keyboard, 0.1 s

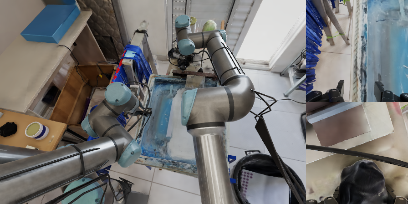R 106 762 773, 7 99 10, -82 0 58, 71. L -152 681 364, 5 97 25, 98 0 -19, 53. Camera 752, -11 84 53, 99 13 0

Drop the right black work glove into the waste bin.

R> a1 r6 s1 x40 L> x1
